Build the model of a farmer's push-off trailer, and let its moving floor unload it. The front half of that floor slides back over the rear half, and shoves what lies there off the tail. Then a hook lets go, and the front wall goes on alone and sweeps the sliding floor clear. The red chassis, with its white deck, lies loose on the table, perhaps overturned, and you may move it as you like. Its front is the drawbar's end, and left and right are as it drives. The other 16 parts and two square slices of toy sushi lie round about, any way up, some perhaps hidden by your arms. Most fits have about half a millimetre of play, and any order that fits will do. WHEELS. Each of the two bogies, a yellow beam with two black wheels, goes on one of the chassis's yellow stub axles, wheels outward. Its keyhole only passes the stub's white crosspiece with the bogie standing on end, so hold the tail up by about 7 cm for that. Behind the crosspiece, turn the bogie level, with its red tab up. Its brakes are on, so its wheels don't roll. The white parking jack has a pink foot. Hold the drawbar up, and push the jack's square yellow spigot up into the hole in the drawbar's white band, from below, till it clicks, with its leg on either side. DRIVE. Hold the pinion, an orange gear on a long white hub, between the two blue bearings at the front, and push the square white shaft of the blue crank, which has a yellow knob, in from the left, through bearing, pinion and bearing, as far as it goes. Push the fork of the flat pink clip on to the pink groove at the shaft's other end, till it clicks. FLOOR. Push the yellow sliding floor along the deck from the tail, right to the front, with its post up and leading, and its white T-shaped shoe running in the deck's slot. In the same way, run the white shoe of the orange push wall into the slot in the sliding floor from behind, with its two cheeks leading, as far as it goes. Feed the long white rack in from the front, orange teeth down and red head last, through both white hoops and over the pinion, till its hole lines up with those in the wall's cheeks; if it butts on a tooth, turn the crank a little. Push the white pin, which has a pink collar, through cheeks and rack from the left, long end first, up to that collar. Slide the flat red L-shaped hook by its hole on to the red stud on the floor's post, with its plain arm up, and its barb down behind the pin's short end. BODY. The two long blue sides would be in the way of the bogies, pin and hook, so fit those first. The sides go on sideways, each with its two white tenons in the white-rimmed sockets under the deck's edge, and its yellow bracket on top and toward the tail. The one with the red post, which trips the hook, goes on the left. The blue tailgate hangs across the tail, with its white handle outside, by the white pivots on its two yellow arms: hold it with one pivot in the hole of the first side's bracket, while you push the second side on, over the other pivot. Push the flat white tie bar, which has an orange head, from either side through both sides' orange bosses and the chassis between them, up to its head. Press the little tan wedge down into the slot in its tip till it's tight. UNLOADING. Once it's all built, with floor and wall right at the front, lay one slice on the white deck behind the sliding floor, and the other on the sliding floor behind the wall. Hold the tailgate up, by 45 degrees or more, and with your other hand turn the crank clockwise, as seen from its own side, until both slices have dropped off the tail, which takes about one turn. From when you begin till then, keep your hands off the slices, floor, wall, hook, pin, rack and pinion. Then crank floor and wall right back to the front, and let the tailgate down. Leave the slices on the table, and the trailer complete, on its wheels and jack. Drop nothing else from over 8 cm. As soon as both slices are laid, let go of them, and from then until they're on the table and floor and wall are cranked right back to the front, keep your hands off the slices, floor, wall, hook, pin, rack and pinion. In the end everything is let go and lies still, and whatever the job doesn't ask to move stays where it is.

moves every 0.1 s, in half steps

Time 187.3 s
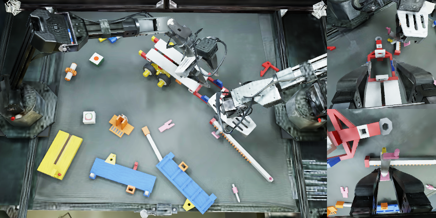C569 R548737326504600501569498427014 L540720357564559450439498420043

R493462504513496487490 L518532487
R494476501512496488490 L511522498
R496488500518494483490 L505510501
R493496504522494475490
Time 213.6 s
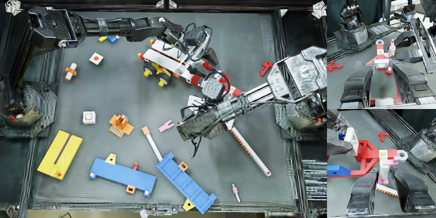C569 R551721344565547560575472440022 L542710357577527442441498420028

R479484480
R483488482
R484490484
R484490484
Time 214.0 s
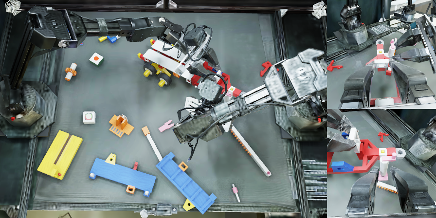C569 R549720342565547560575473440022 L542710357577527442441498420028

R484490484
R484490484
R484488484
R485488483
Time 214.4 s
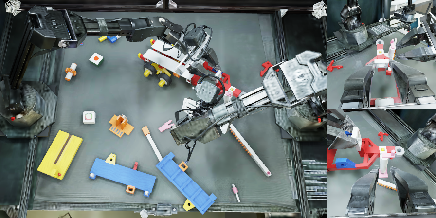C569 R547718340565546560575473440022 L542710357577527442441498420028

R489492486
R491494489
R493496492
R494496494
R494496494
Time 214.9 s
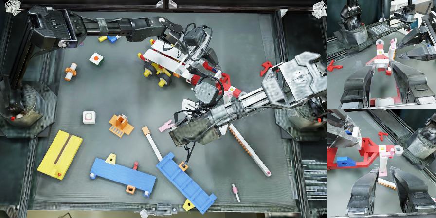C569 R546718339565547560575473440022 L542710357577527442441498420028

R494496494
R495496496
R497498495
hold
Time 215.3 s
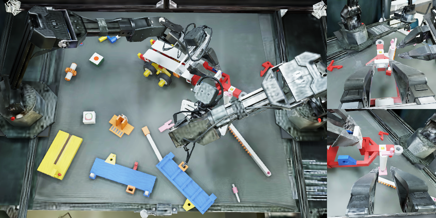C569 R546717339564547560576473441022 L542710357577527442441498420028

hold
L508514493507500508490
L513528490510500513490
L514526489511502510490
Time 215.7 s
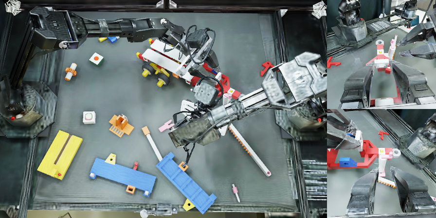C569 R546717339564547560576473441022 L542712357576531443441496419028

L514524489512502509490
L514522492512502509490
L515520491511502507490
L513518495510502506490
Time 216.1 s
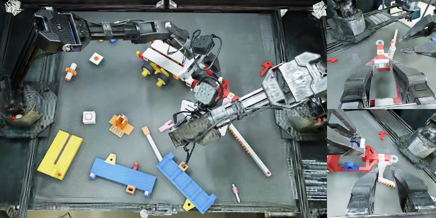C569 R546717338564547560576473441022 L544717355573540444441496419028

L510510494508502502490
L511508496509502504490
L515508494513502506490
L514512489514502508490
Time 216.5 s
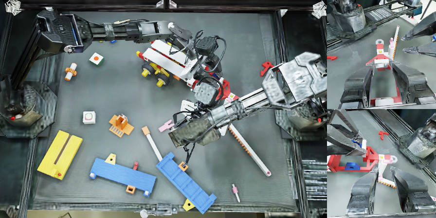C569 R546717338564547560576473441022 L545718355572544446442495419028

L514516489514502508490
L511516487512504504490
L509512483510506501490
L507512484509506499490
